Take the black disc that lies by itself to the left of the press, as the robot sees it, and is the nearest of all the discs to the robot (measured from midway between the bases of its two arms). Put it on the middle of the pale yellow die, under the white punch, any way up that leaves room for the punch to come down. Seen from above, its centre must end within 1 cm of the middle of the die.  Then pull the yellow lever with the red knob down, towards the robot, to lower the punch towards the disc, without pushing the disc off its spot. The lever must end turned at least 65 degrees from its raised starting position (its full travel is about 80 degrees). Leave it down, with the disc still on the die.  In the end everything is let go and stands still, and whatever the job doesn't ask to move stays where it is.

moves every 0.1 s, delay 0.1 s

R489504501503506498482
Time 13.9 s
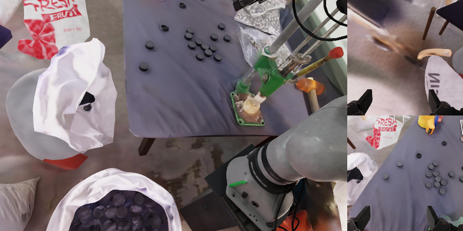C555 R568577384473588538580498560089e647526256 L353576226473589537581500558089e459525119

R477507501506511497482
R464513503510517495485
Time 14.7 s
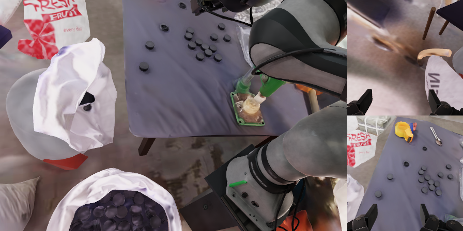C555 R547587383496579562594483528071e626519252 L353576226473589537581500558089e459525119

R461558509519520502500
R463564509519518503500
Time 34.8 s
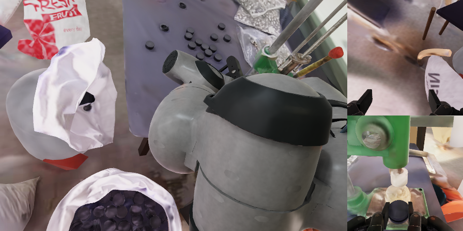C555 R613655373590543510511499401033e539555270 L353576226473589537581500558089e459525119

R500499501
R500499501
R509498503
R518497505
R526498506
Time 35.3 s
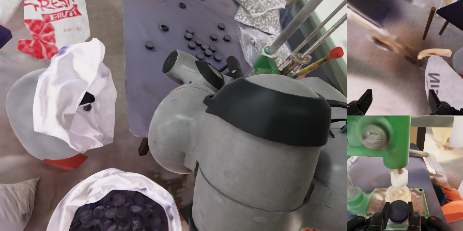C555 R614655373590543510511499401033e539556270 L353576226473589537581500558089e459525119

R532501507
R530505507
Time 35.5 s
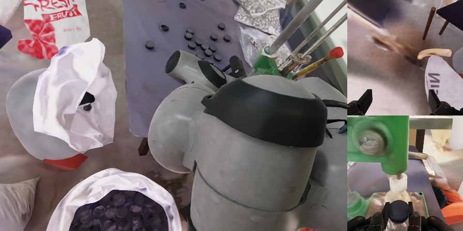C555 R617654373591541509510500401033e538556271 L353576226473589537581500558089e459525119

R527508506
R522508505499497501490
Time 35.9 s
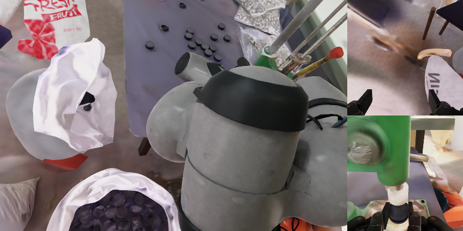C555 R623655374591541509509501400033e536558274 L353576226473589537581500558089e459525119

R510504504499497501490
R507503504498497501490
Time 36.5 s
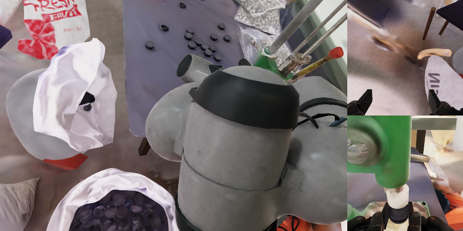C555 R625656374591541509510501401033e536559275 L353576226473589537581500558089e459525119

R505502503499498501490
R505502503498497501490
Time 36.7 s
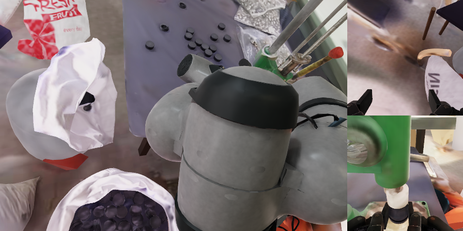C555 R625656374591541509510501400033e535559275 L353576226473589537581500558089e459525119

R505502503498497501490
R505502503498497501490
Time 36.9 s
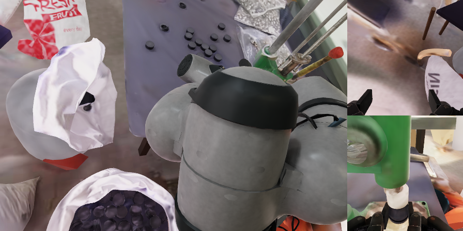C555 R625656374591541509510501400033e535559275 L353576226473589537581500558089e459525119

R504502503499498501490
R504502503
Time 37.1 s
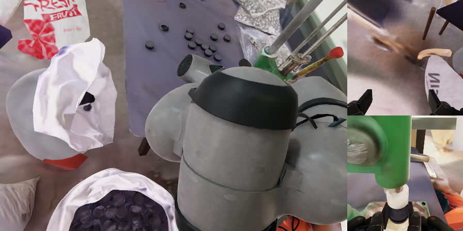C555 R625656374591541509510500400033e535560275 L353576226473589537581500558089e459525119

R504502503
R504502503
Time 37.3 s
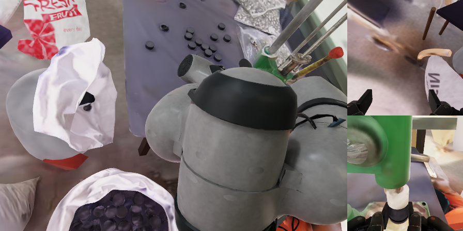C555 R626656374591541509510500401033e535560275 L353576226473589537581500558089e459525119

R503502503
R503502503
R503502502
R503502502
R503502502
R503502502
R503502502
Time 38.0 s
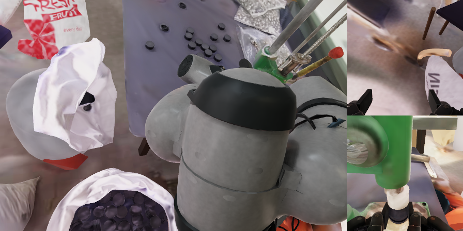C555 R626656375591541510511500401033e535560275 L353576226473589537581500558089e459525119

R503502502
R502501502
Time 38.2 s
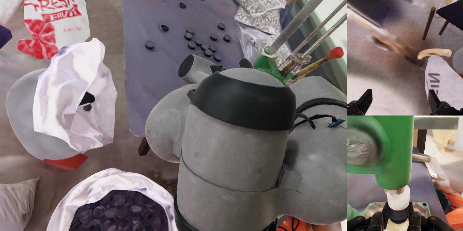C555 R626656375591541510511500401033e535560275 L353576226473589537581500558089e459525119

hold
hold
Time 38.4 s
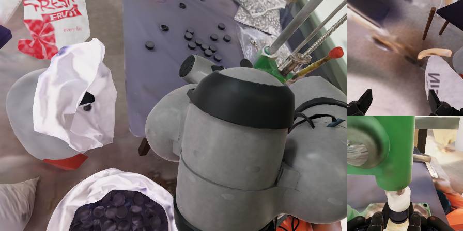C555 R627656375590541510512500401033e535560275 L353576226473589537581500558089e459525119

hold
hold
R499501500500500501528
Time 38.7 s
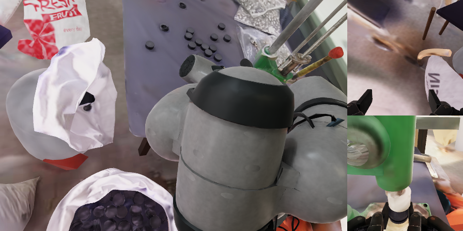C555 R627656375590542510512500401033e535560275 L353576226473589537581500558089e459525119

R499501500500500501528
R500501500500500501528
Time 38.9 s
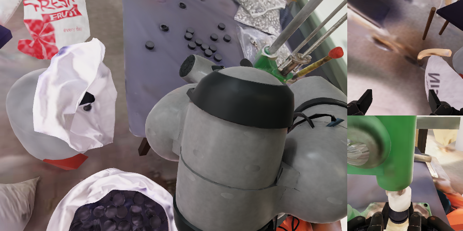C555 R626656375590542511512500401036e535560275 L353576226473589537581500558089e459525119

R500500499500500500521
R500500499499500500512
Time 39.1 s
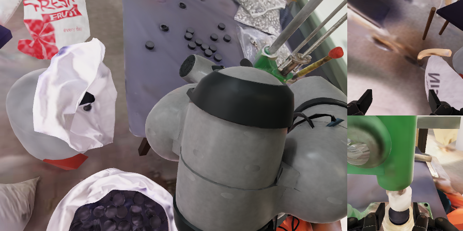C555 R626656375590542511512500401053e535560275 L353576226473589537581500558089e459525119

hold
hold
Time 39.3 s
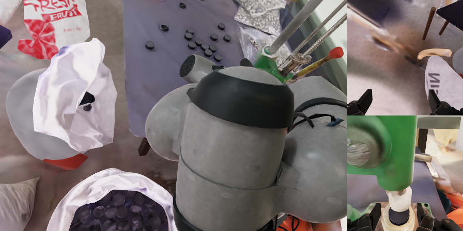C555 R626656375590542511512500401061e535560275 L353576226473589537581500558089e459525119

hold
hold
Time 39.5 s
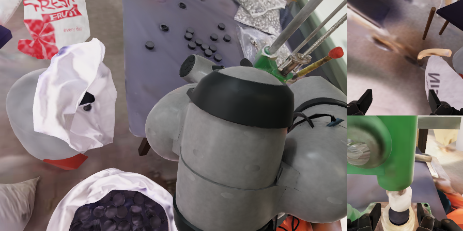C555 R626656375590542511512499401061e535560275 L353576226473589537581500558089e459525119

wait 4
R487497498500500502500
R474494497
R460480496497498506500
R450466493494497508500
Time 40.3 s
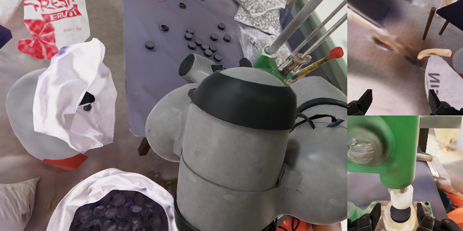C555 R624656376590543511513500401061e536559274 L353576226473589537581500558089e459525119

R452448491491495510500
R457437488488493511500e552445453
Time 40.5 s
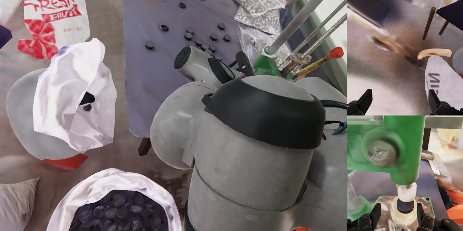C555 R617651377588546513515499401061e540555269 L353576226473589537581500558089e459525119

R471431485486492511500e558450453
R481428484485492511500
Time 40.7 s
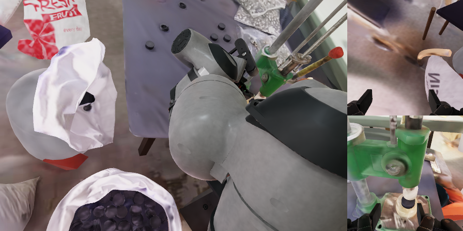C555 R610641377584552514520495402061e546549262 L353576226473589537581500558089e459525119

R491427484486491510500
R495427485486490510500
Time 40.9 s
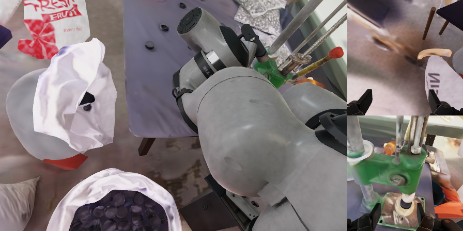C555 R606629376581557514525490404061e555543256 L353576226473589537581500558089e459525119

R500426484487488511500
R504423484489487511500
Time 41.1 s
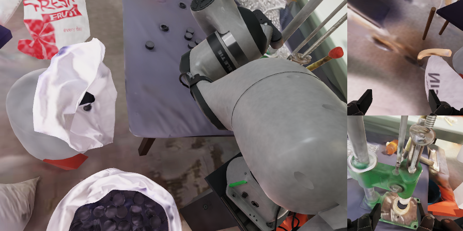C555 R605619375576564514531484406061e563539250 L353576226473589537581500558089e459525119

R508421483491485511500
R511420481493484511500
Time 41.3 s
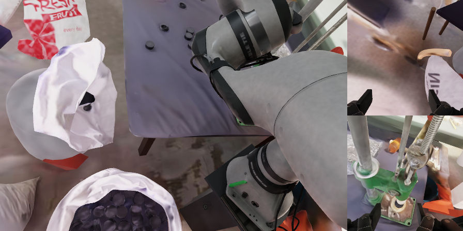C555 R605608373570570515538481410061e571538245 L353576226473589537581500558089e459525119

R516421478495482511500
R519421476496481512500
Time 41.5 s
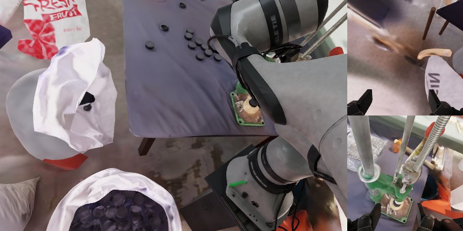C555 R606597372564575517547480414061e577540240 L353576226473589537581500558089e459525119

R523425473497479512500
R526429471498479513500
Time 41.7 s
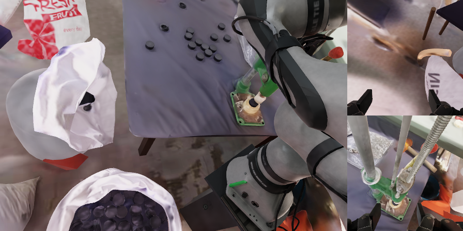C555 R609586369556580522557482420061e583544235 L353576226473589537581500558089e459525119

R529438471498479513500
R531445471498479514500e544516483
